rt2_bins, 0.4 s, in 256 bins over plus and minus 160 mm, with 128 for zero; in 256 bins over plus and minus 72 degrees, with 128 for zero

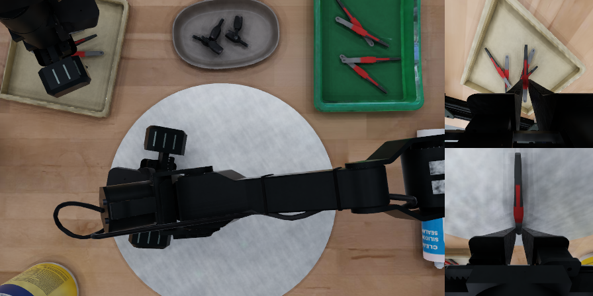R -47 124 15, 7 46 -88, -99 16 1, 9. L 175 254 60, -3 8 -100, -91 -41 0, 8. Camera -2 -15 704, 2 1 -100, -1 -100 -1

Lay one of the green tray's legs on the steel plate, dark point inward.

0 128 128 127 127 128 128 187 128 128 128 128 128 128 255
